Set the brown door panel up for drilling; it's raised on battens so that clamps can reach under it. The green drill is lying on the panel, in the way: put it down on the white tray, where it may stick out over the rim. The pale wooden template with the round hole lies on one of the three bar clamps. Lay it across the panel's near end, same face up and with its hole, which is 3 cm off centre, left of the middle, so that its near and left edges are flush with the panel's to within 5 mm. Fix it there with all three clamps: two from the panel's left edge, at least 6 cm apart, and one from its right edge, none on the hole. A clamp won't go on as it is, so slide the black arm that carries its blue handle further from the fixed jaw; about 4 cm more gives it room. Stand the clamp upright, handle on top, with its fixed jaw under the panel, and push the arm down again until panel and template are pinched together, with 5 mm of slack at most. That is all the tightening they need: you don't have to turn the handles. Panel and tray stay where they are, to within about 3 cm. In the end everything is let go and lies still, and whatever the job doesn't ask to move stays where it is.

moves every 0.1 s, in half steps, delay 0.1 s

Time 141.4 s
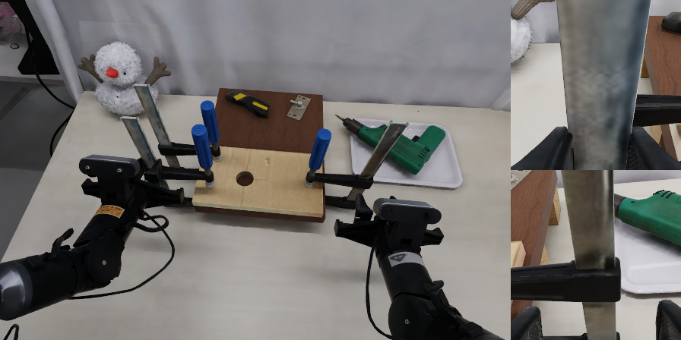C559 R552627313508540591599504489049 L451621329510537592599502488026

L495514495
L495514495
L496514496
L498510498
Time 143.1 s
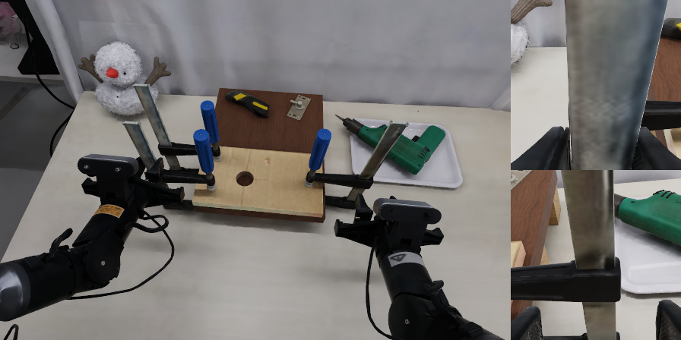C559 R552627313508540591599504489049 L451621329511537592599501488029

hold
hold
hold
hold
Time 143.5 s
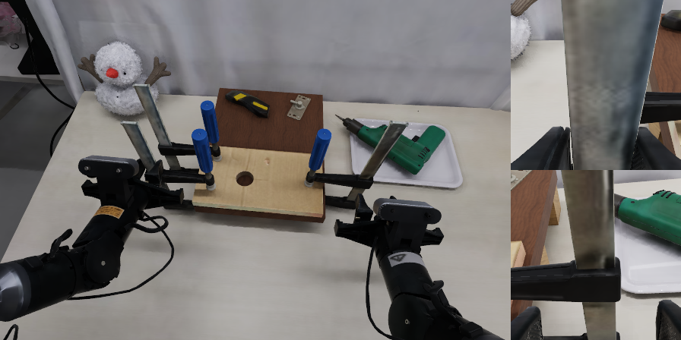C559 R552627313508540591599504489049 L451622329510538592599501489029

L498516502
L496532502
L496540498
L494536497
L493546491498500500500
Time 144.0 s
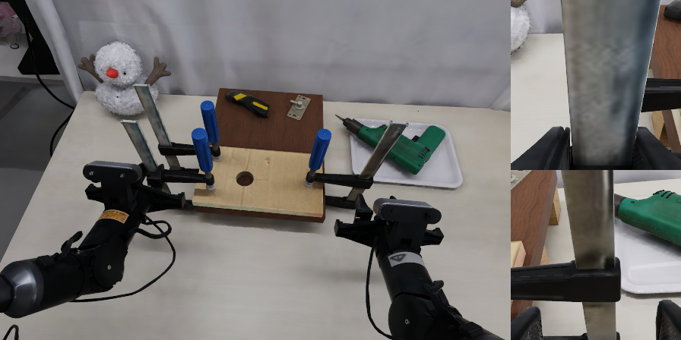C559 R552627313508540591599504489049 L451625329510536593599501489029

L492560487492500501500
L492568483488500503500
L492572481486502504500
L491572479486502504500
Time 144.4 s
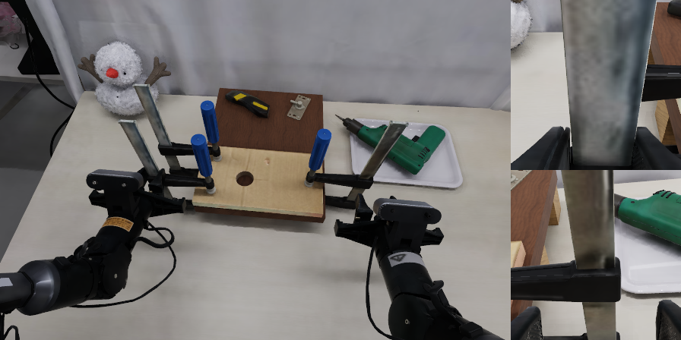C559 R552627313508540591599504489049 L450631329510535593599501489029

L489572477484502502500
L489580475482502502500
L489592471476502505500
L487590471475502507500
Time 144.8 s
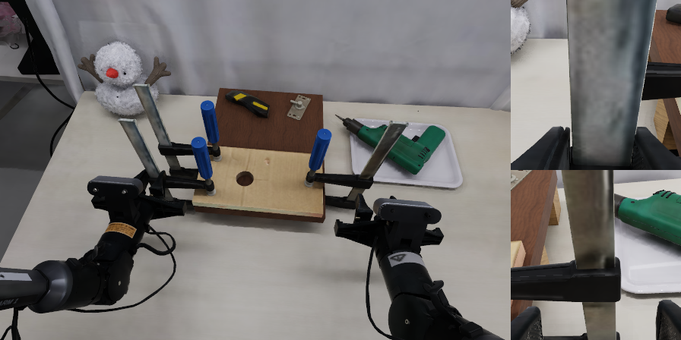C559 R552627313508540591599504489049 L450631329511528595599497489029

L486588469469502510500
L488588469467502510500
L488588469465502510500
L488588469465502510500
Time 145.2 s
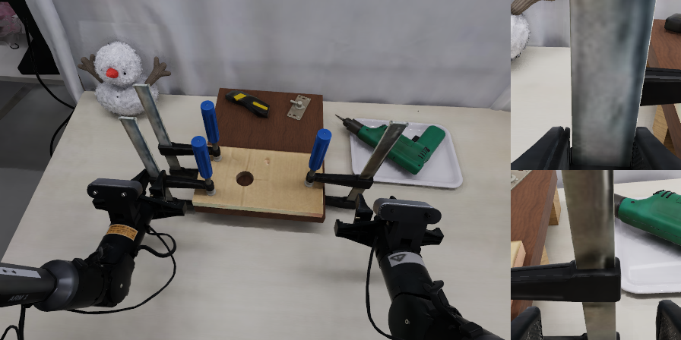C559 R552627313508540591599504489049 L450631330511526596599497489029

L488588467465502510500
L488588467465502510500
L488588469465502510500
L494542485476500505500
L500494498488500501500
L499490494486500502521
L497488490486500502521
L496480466488500501511
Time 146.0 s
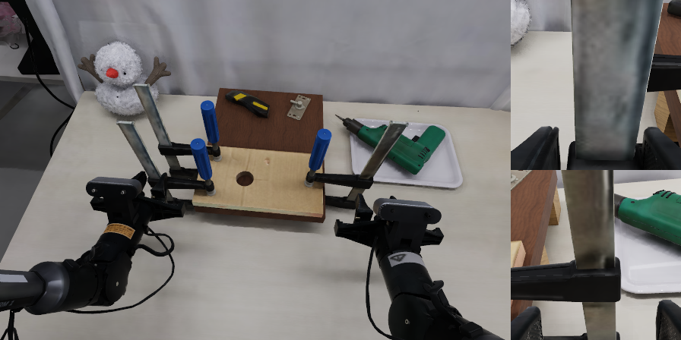C559 R552627313508540591599504489049 L449632328510535593599498490048

L499470442492500501500
L497468422494500501500
L496470414494502499500
L497478442
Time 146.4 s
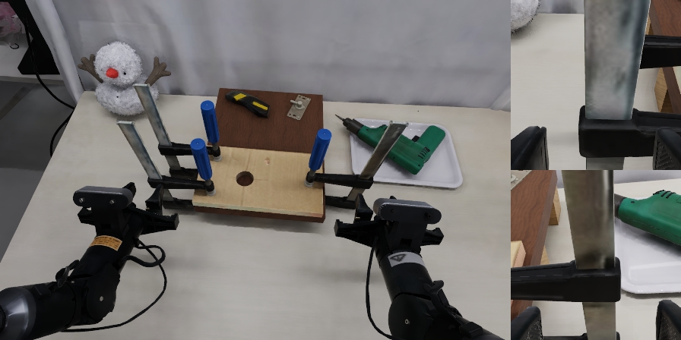C559 R552627313508540591599504489049 L448628317509539592600499491049

L501486472
L507490493
L510490499
L508490499
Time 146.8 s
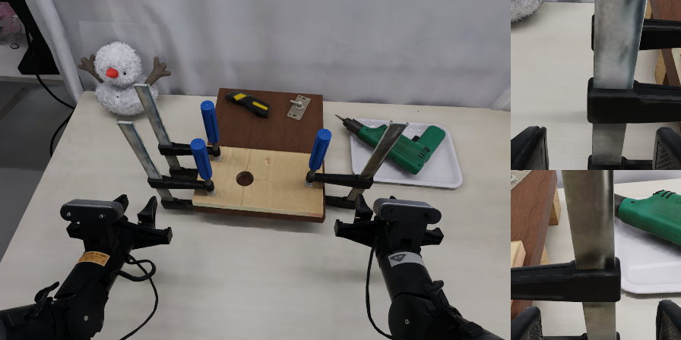C559 R552627313508540591599504489049 L447628313509541591600498491049

L508490499
L508490499
L506494499
L504496502
L502496502
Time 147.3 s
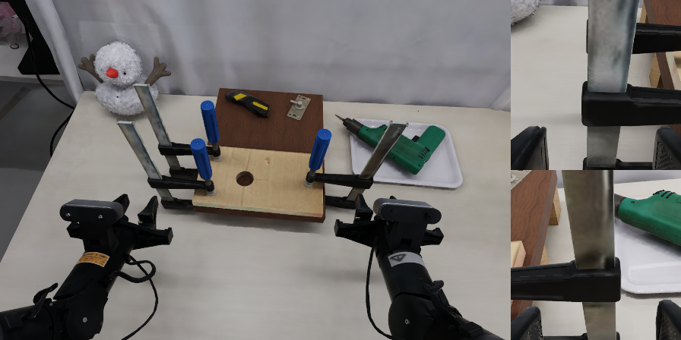C559 R552627313508540591599504489049 L447627313510540591600498490049

hold
hold
hold
hold
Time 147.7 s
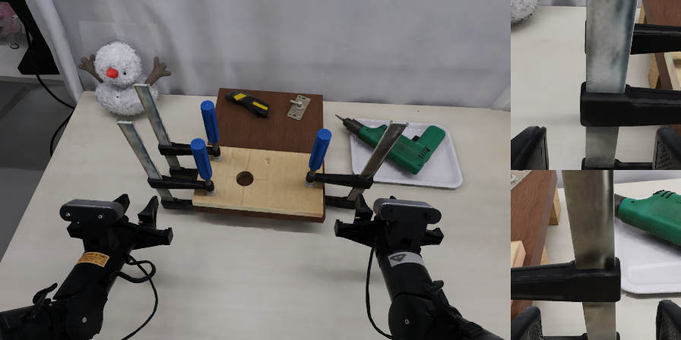C559 R552627313508540591599504489049 L447627313510540591599498490049

hold
hold
hold
hold
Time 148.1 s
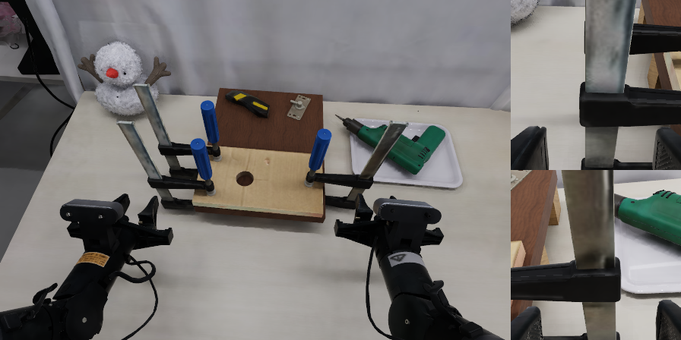C559 R552627313508540591599504489049 L448627313510540591599498490049

hold
hold
hold
hold
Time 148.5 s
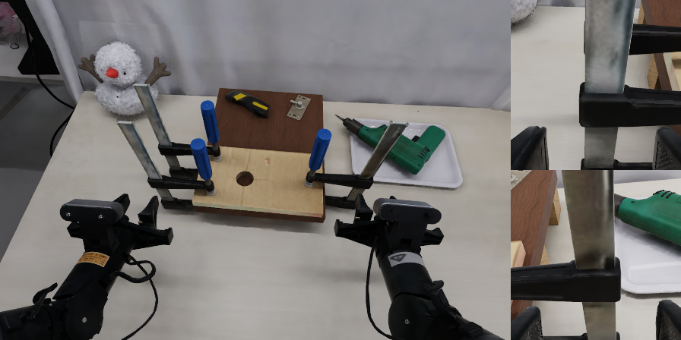C559 R552627313508540591599504489049 L448627313510540591599498490049

done
